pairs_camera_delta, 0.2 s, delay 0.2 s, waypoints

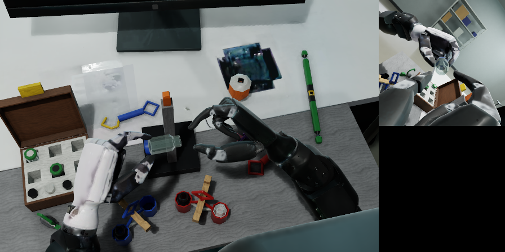R 11 19 663, -96 26 -11, -21 -92 -34, 29, tips 3 88 173, 5 141 185, -7 91 119, -27 92 121, -46 95 119. L -65 34 671, 87 -31 37, -19 -92 -33, 25, tips 14 103 164, 16 153 170, 22 103 108, 41 105 108, 58 110 104. Camera 868, 0 -48 -88

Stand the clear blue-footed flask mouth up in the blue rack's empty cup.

R: position x=-1 y=+0 z=+0 rotation rx=-0.3 ry=+0.3 rz=+0.4 grip=+5 thumb thumb_x=+0 thumb_y=+1 thumb_z=+0 index index_x=+0 index_y=-1 index_z=+0 | L: position x=+1 y=+3 z=-1 rotation rx=-0.1 ry=+1.2 rz=-0.9 grip=-11 thumb thumb_x=+0 thumb_y=+0 thumb_z=+0
